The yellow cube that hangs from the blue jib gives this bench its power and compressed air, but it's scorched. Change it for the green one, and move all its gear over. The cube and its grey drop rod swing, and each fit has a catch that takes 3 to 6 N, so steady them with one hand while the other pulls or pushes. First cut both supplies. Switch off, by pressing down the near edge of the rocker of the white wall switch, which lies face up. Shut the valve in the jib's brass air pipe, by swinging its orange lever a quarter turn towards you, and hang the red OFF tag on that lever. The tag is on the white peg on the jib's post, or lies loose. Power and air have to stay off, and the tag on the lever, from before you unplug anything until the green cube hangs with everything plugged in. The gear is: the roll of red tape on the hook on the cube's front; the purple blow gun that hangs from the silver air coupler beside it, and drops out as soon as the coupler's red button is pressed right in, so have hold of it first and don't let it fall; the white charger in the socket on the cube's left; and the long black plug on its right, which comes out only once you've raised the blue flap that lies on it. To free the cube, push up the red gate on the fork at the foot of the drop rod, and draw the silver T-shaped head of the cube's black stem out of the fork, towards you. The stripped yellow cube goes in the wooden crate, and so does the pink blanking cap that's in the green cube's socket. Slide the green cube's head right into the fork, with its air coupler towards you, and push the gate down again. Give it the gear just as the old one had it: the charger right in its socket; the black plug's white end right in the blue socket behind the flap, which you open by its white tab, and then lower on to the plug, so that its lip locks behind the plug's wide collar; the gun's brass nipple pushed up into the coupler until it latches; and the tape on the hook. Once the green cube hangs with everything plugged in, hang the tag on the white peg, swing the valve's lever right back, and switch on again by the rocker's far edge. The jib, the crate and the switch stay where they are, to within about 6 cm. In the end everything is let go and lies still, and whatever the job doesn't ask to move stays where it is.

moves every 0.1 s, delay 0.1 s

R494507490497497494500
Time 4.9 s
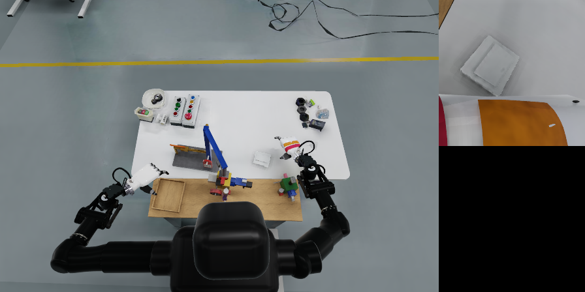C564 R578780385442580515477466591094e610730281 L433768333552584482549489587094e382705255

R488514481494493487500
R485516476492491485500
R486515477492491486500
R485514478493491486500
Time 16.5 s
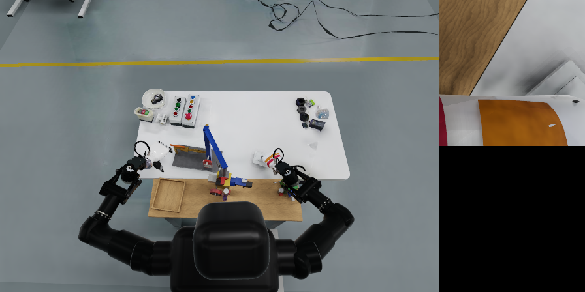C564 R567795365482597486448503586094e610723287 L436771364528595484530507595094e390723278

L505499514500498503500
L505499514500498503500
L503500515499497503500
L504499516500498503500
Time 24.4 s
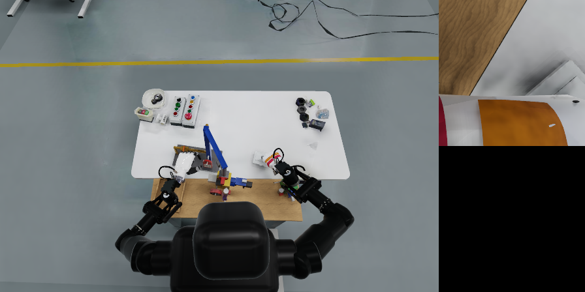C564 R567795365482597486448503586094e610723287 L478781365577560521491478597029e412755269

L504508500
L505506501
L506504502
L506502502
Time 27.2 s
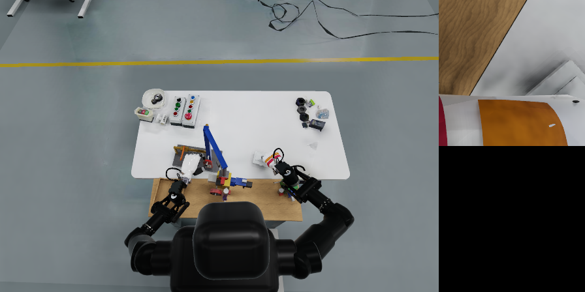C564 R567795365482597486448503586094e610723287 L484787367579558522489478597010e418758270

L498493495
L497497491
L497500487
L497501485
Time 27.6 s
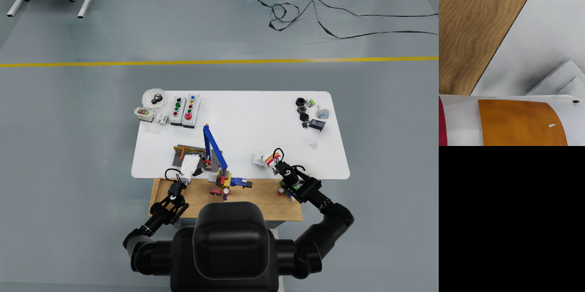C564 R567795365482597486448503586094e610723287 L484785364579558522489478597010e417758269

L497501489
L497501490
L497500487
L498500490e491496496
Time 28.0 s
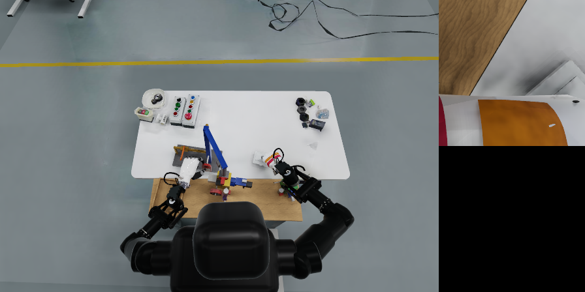C564 R567795365482597486448503586094e610723287 L483785359579558522489478597010e415757265

L493501492500498499494e491495496
L488498494500497498494
L487500492499496498494
L486499492500496498494
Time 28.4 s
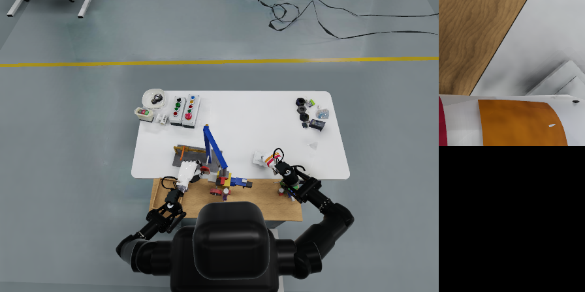C564 R567795365482597486448503586094e610723287 L480785356579556525485478597010e412756262

L487499491500496497494
L487500491499496497494
L490501492499497498494
L489500496
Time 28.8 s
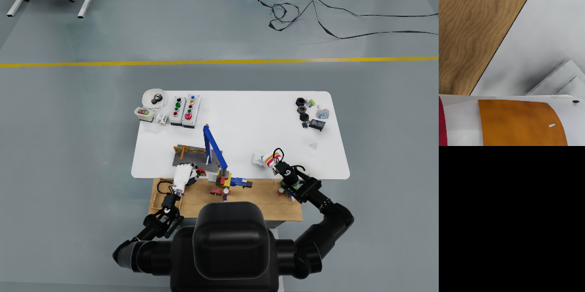C564 R567795365482597486448503586094e610723287 L475784353580553528480479596010e410755257

L486500499500499499494
L484499500501499498494
L484500500
L484502500500499499494
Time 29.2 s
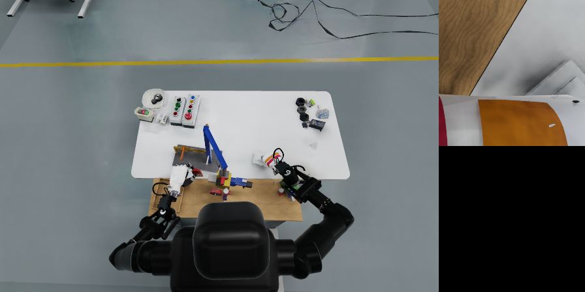C564 R567795365482597486448503586094e610723287 L470784353581551530478479595010e407753255

L484501500
L484501499500499499494
L489500499
L489501500501501500494
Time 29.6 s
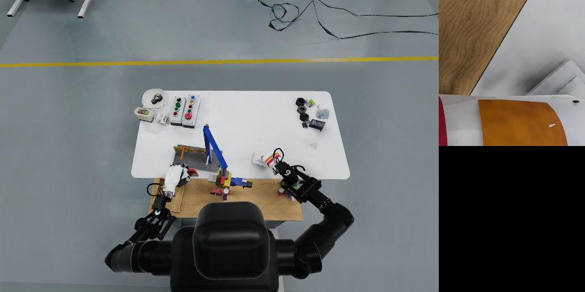C564 R567795365482597486448503586094e610723287 L464784353581549531476480595010e405752254

L487500502502503500494e497497496
L483501503e496497496
L485503501500502500494
L485502502501503501494
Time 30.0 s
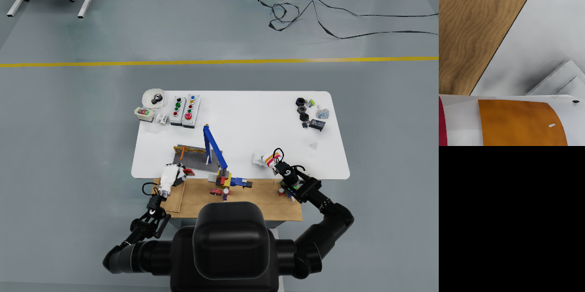C564 R567795365482597486448503586094e610723287 L459784353583548529480478595010e403750253

L485501502501503501494
L487499503
L490499506501501502494
L493499508500502503494
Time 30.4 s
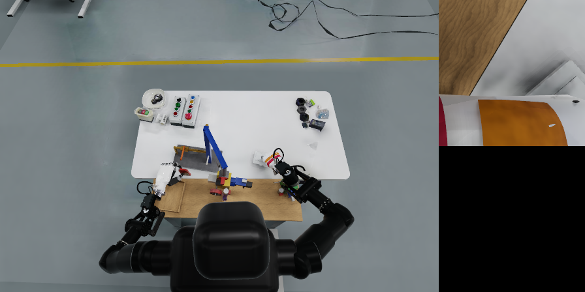C564 R567795365482597486448503586094e610723287 L454784354583549527483476596010e401748254

L495499509500502503494
L495498509500501503494
L496499507500501503494
L496499507
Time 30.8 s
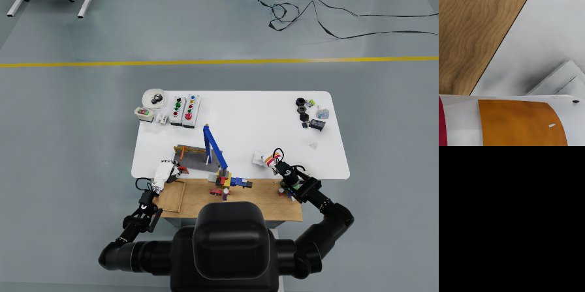C564 R567795365482597486448503586094e610723287 L453784357582552525486476596010e400747256

L496499506500501502494
L497499505
L497499505500501502494
L497499504
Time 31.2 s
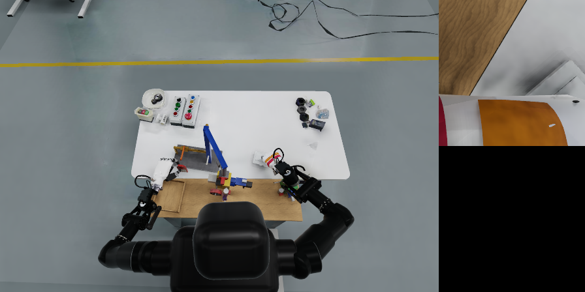C564 R567795365482597486448503586094e610723287 L451784359581554524487477596010e400747258

L497498504
L498499504499501501494
L497499505500501502494
L497499505
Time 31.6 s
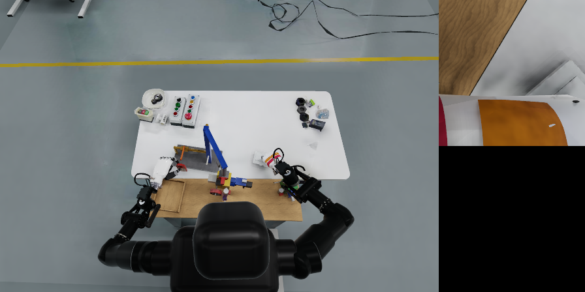C564 R567795365482597486448503586094e610723287 L451784361580555523489477597010e400746259

L498499504500500502494
L498499504
L498499504500501501494
L498500503
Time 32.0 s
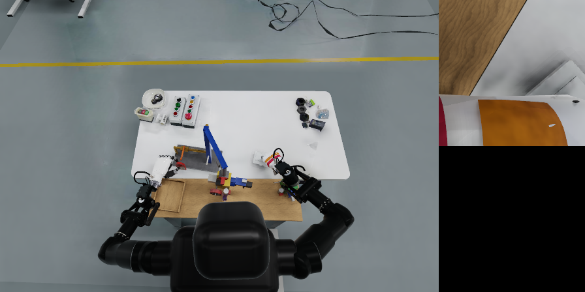C564 R567795365482597486448503586094e610723287 L450784362579557522489477597010e399746261

L498499503500501501494
L499499502
hold
hold
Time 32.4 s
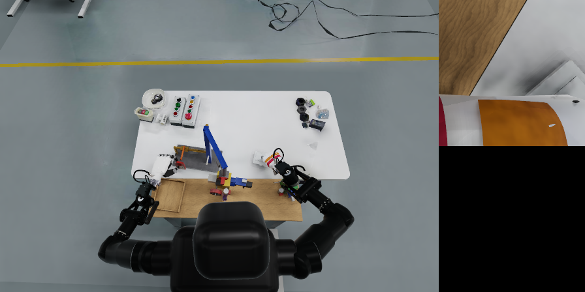C564 R567795365482597486448503586094e610723287 L449783363579557522490476597010e399746262

hold
L500501502
L500501503499501501494
L501500504
L501499505
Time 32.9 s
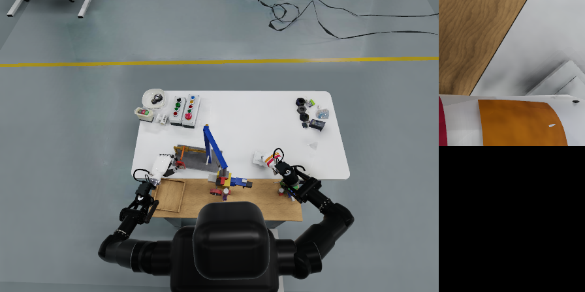C564 R567795365482597486448503586094e610723287 L449784364579558521491477597010e399746263

L501500504
L502500504
L502500504
L502500504500501500494
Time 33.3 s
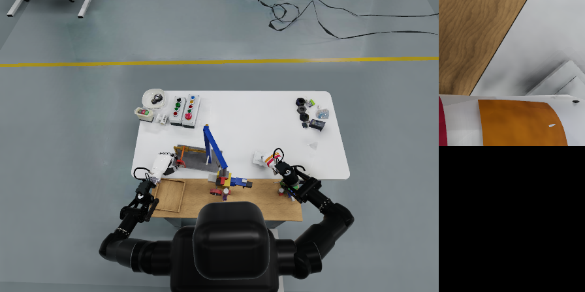C564 R567795365482597486448503586094e610723287 L449784366578559521491477597010e400746264

L502500503
L502500503
L502500503
L502501504
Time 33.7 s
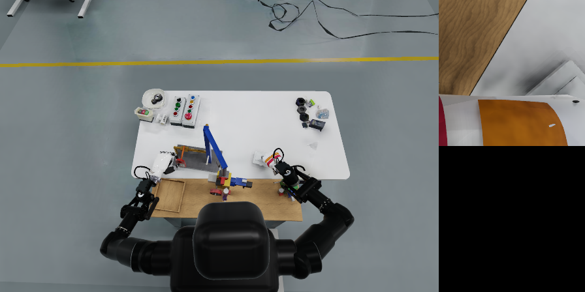C564 R567795365482597486448503586094e610723287 L450784367578559520492477597010e400746265

L502501504
L502500504
L502500504
L502500504
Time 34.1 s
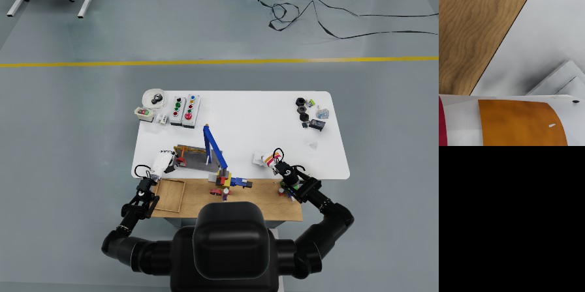C564 R567795365482597486448503586094e610723287 L450784369578559520492477597010e401746267

L502501504
L501500503
L502500503
L502500503
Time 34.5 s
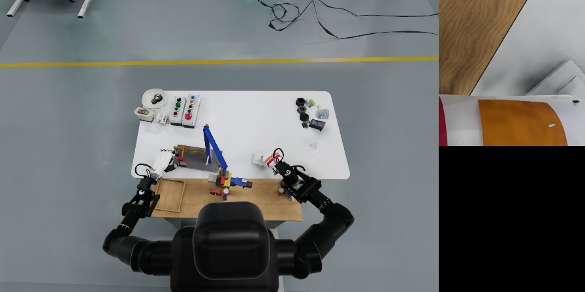C564 R567795365482597486448503586094e610723287 L450785370578559520492477597010e402747268

L502501504
L502501504
L502500504
L502500504
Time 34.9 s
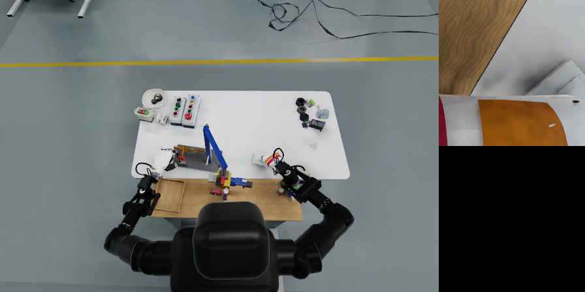C564 R567795365482597486448503586094e610723287 L450785372579559520492477597010e403747269

L502500504
L502501504
L502500503
L502501502
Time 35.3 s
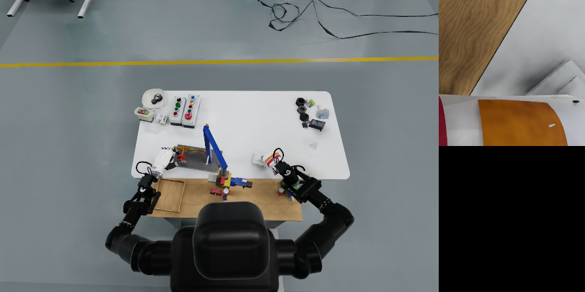C564 R567795365482597486448503586094e610723287 L450785373579559520492477597010e403747270

L501503501
L501504501
L501503502
L502501501
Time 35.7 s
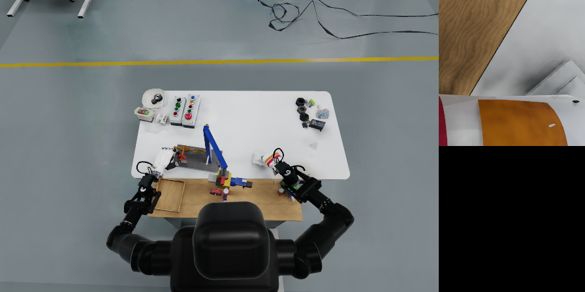C564 R567795365482597486448503586094e610723287 L451787374579559520492478597010e404748271

L501500501
hold
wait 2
R485483495497500506490
R470466490494501513490
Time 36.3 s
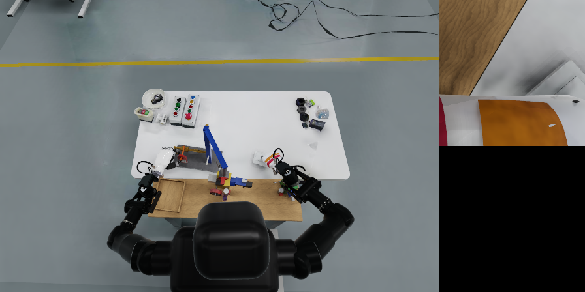C564 R565794364479596483449504586089e611722286 L451787374579559520492478597010e404748271

R464456491495501516486
R466457490495501516490
R467458490495501515486
R467458491495501515490
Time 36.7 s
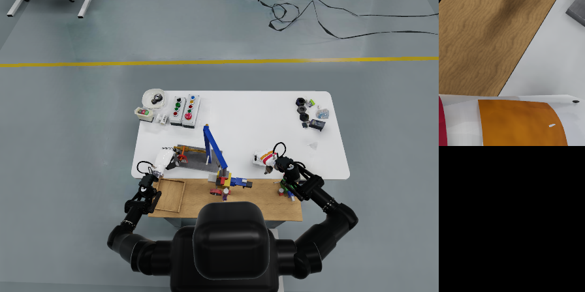C564 R550777358456586475450500587069e612720286 L451787374579559520492478597010e404748271

R466458491495501515486
R465459490496501515490
R464459489496501516487
R465459489495501516490
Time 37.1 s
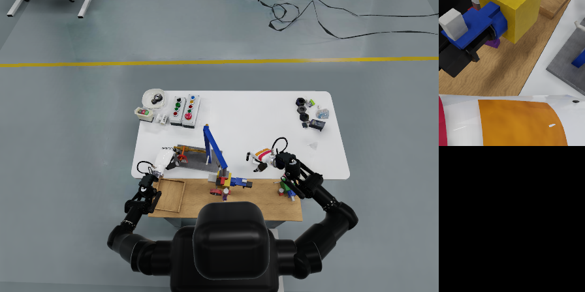C564 R535760353437571469453497588048e611720287 L451787374579559520492477597010e404748271

R468472486496500514494
R470486482498499512500
R472494480497499511500
R472495479497499511500e499508495
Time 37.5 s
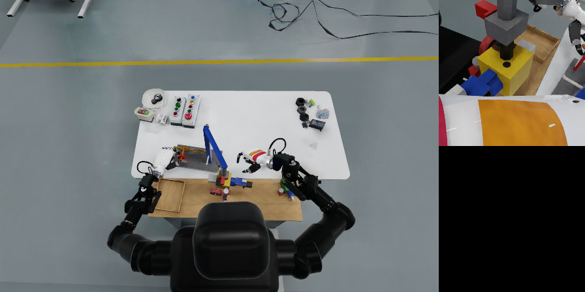C564 R523752346425556465454493588042e610723287 L451787374579559520492477597010e404748271

R474496480498500511500e500507494
R479499481498500509500
R483499485497499507500
R489500491498499504500
